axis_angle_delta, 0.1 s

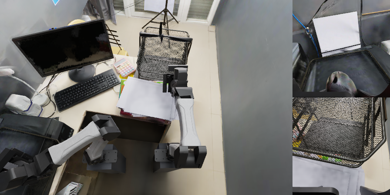R 334 -213 217, 73 0 -68, 0 -100 0, 74. L -59 511 261, 31 92 -24, 93 -34 -15, 58. Camera -121 -48 984, 46 -2 -89, -2 -100 1

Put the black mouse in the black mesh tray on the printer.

right position: 0.0 0.0 0.0
left position: -3.1 -2.3 -0.2; rotation: 0.00 -0.01 1.00 9.6; gripper: 1.8
